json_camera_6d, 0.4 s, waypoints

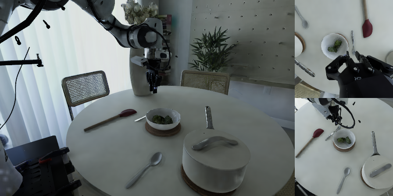R 30 -42 904, 0 93 37, -43 -33 84, 32. Camera 487, -1 -92 -39
{"arm": {"position": [0.030, -0.042, 0.904], "rotation": [-0.903, 0.157, -0.399, -0.429, -0.330, 0.841], "gripper": 0.032}}

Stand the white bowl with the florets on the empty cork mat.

{"arm": {"position": [0.027, -0.036, 0.906], "rotation": [-0.895, 0.176, -0.409, -0.446, -0.338, 0.829], "gripper": 0.032}}
